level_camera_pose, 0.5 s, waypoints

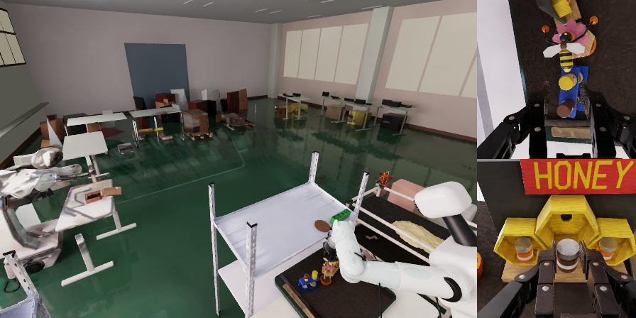R 738 1297 1150, -64 37 68, 72 -1 69, 23. L 538 1119 1011, 13 90 42, 39 34 -86, 33. Camera 1421, 0 42 91, 100 0 0
R684824537436537568572499569023 L635780503513590542539534414033

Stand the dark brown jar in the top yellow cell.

R683824540435533569573500569000
